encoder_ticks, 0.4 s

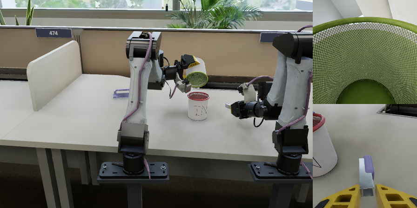R joints 2 95 12 62 -22 -6, 341 -156 64, 85 40 -33, 41 -91 -4, 16. L joints -10 121 65 63 69 108, 443 0 190, 19 -98 4, 42 4 -91, 84. Camera -703 160 536, 92 0 -40, 0 -100 0
2072,3128,2182,2754,1799,1983,16,1938,3430,2787,2770,2838,3282,84

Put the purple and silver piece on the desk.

2068,3164,2176,2802,1796,1959,11,1938,3430,2787,2770,2838,3282,78
